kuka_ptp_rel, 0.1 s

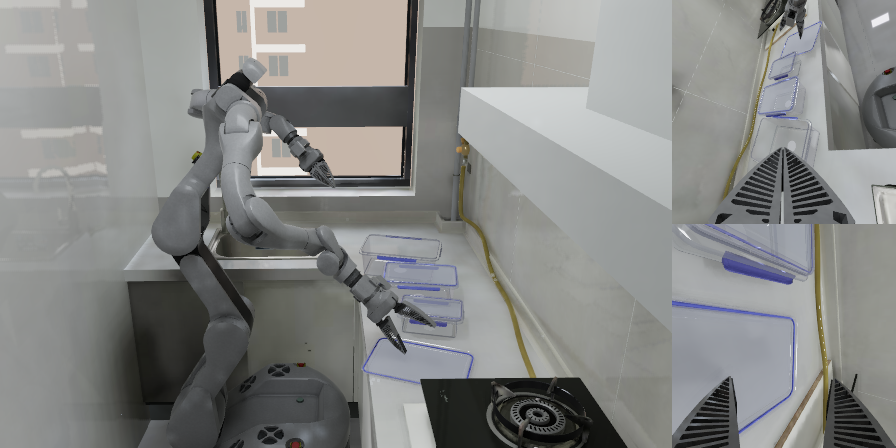R joints -48 -63 -50 -118 -1 -62 -13, 520 -395 87, 73 -28 -62, 58 -22 79, 119. L joints 136 34 -63 -128 2 -36 -37, 281 341 330, 62 -49 -61, -73 -7 -69, 0. Base. Camera 260 -1877 978, 1 94 -34, 100 -2 0

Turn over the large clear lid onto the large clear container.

R: PTP_REL {A1 0.01, A2 0.00, A3 0.00, A4 0.01, A5 0.00, A6 -0.12, A7 0.03}
R: GRIP(120.0)
